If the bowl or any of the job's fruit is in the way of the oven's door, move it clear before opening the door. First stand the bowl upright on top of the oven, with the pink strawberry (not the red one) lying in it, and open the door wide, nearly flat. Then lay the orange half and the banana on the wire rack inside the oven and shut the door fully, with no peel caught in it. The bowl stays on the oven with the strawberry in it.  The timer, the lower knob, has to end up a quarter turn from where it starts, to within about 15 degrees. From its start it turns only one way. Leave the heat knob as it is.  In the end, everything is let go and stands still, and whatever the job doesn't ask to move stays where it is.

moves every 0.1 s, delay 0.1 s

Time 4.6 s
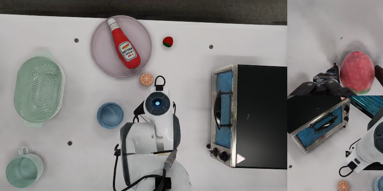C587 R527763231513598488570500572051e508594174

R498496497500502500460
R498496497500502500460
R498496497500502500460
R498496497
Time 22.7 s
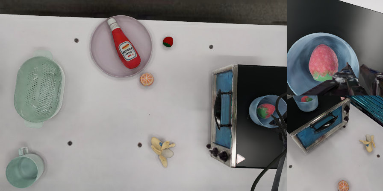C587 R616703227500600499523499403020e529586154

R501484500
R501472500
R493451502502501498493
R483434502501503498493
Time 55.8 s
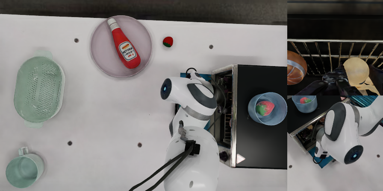C587 R608742253583555497503500600040e516609187

R490496497500500501511
R483492497
R463483496
R446474495
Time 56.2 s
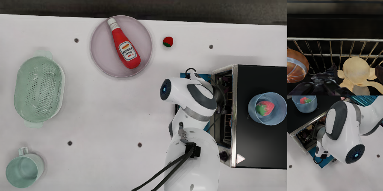C587 R606741253583556498503500600058e515607186

R426470495
R413470495
R408482505499501499460
R409494515499501500460
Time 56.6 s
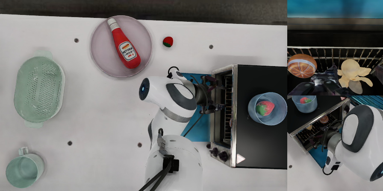C587 R585734254582557498503499600058e508601181

R414507527499501500460
R420516536499501500460
R424521544500502500472
R425527549499502500482
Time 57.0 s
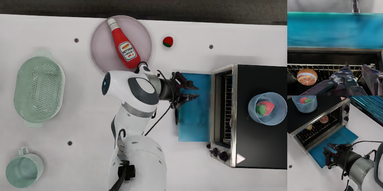C587 R557733259580560499502499600013e499600181

R440540545499502499491
R454552540499502499500
R487558527499503498500
R514558516499503498500
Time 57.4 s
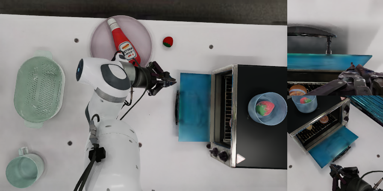C587 R537741270579561500500500600000e493610188

R533550509500504498500
R541542507501503498500
R535531509502502499500
R526522511503500498500
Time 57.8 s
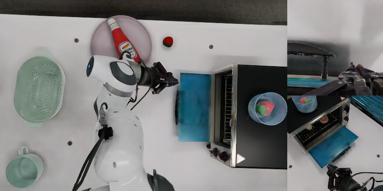C587 R545754270579561495504503600000e494619194

R514515513503499498500
R506510513503498497500
R502508513503498497500
R502508513503498497500
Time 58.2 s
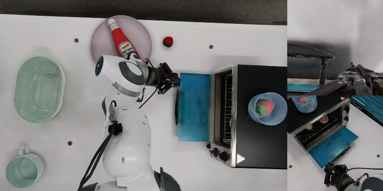C587 R549756270578562495505502600000e496621195

R502508512502499497500
R503508512502499496500
R502508510502499497500
R502507507502500497500
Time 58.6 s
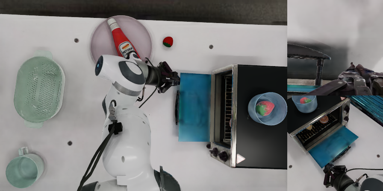C587 R549757272578562496503502600000e496622196

R502503503502500498500
R501499501
R501496499
R501495498
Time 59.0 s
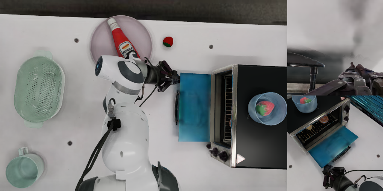C587 R549760274580561498503500600000e495625197

R501495498
R501496497
R500496497
R500496497
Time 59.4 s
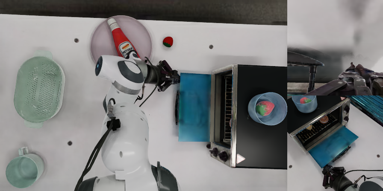C587 R550759274580560498503500600000e495625197

R499496497
R499497497
R499498497
R499500496
R499500496
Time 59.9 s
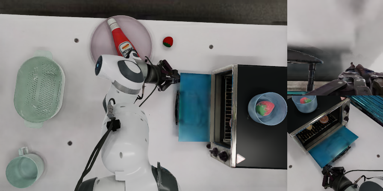C587 R550758274580560498503499600000e495625197

R499501496
R499501498
hold
hold
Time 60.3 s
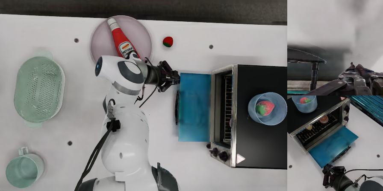C587 R550758273580560497503500600000e495624196

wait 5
R499493501
R500484501
R503465500
R507449498
R516438495
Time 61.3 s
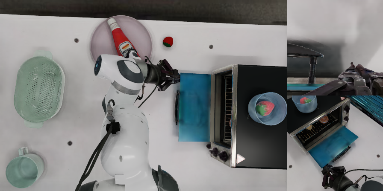C587 R549754274580560499503498600000e496621195

R525432493
R538433491497501500500
R548438491497501499500
R557447490497501499500
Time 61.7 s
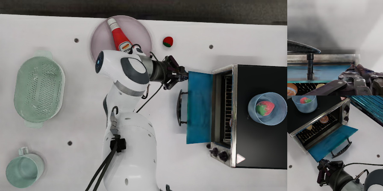C587 R555737275579561499503497600000e498610189

R563456491497500499500
R562469492497499499500
R560478494497498499500
R551487495497498500500
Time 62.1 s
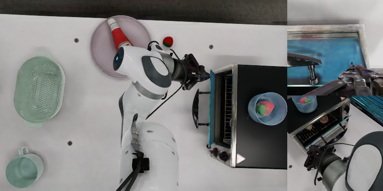C587 R570724273580560498505497600000e504603184

R542493497497498500500
R531496499497498500500
R523498501
R518499502
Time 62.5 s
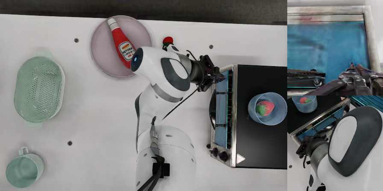C587 R582722271580560497505498600000e508602183

R516499503
R513500503
R511500504
R510500504
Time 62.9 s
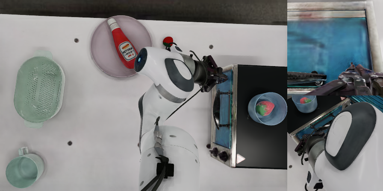C587 R584722271580560497505499600000e509602183

R509500504
R509500504
R509500504
R508500504
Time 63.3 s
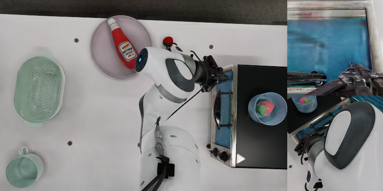C587 R584722271580560497504499600000e509602183

R506500503
R506500502
R506500502
R506500502
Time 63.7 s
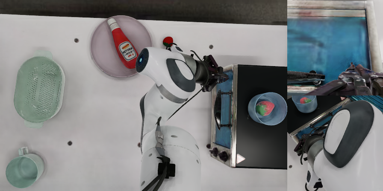C587 R584722272579561497503500600000e509602183

R506500501
R506500501
R506500501
R506500501
R506500501
R506500501
R498499502
R490499502
R466497501
R442496500500501498500
R428503478500501496532
R423509453501503494532
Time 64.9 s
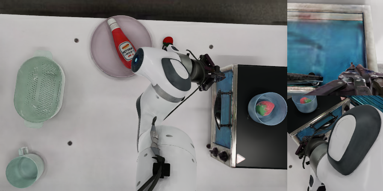C587 R579722273580560499501501600000e507602182

R431517426501504493531
R443519410502503491520
R458517403502502490508
R468515401502502490500
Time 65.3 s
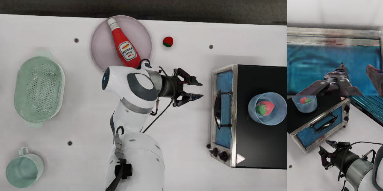C587 R561729256584554497502502600032e498600180

R479514400502501489500
R488513402503501489500
R499512404503500489500
R506512405503500489500
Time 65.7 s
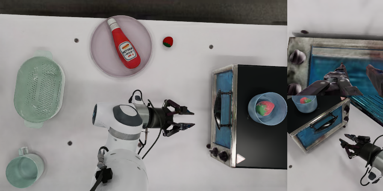C587 R557737228589546495503503600032e494597178

R516511415503500489500
R523512425503500490500
R531511451503500492500
R537511471503500493500
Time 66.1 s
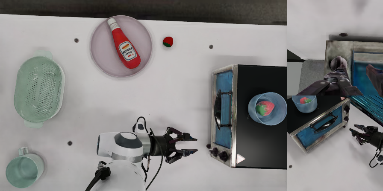C587 R562743203592539496503503600032e493598178

R531509487504500496500
R523509494504501498500
R511506497504501499500
R503503500504501499500
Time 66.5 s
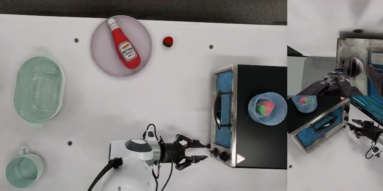C587 R572745198594535496503503600032e494602182

R498501502504500499500
R497501503504500499500
R497501502504500499500
R497501502504500499500
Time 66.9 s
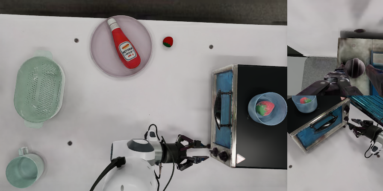C587 R573746197594535496503503600032e495602182

R497501502503500499500
R497501501
R497501501
R497501501
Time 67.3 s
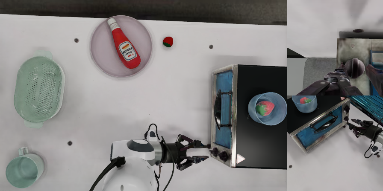C587 R573746197594535496504500600032e495602182

R498500501
hold
R501498500
R501497500
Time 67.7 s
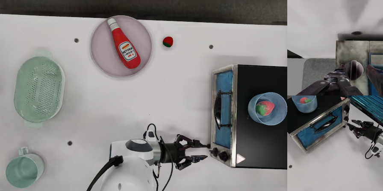C587 R572747198594535497503500600032e494603183

R501497499
R501497499
R500498499
hold
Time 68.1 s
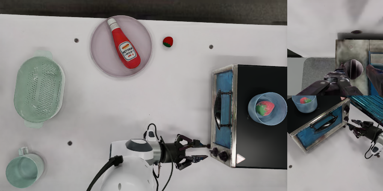C587 R572746198594534497503500600032e494603183

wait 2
R506500499
R513500499
R517500500
R521501500
R518502500
R512504500
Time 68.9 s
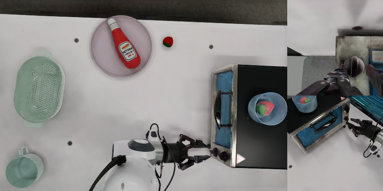C587 R575745198594533497504500600032e495603183

R507505501
R505505502
R505505502500499501468
R505505502500499501468
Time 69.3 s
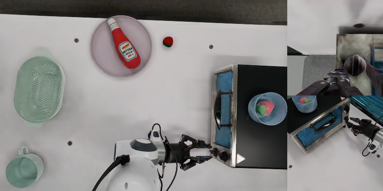C587 R577745198594533496504500600032e496603183

R504505501500500501468
R503505500500500501483
R502504502506502501489
R502504502512504501489
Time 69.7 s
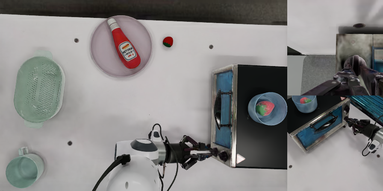C587 R577745198594533497504500600011e496603183

R502504502525509500489
R502504502535512500490
R502504502543515500490
R502504502546517500490
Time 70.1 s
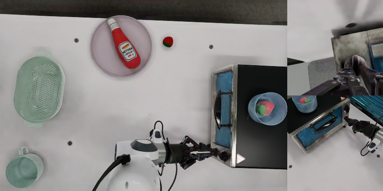C587 R577745197595532497511475596011e496603183

R502504503547517501490
R502504503548518501490
R502503503548518501490
R502503504548518502490
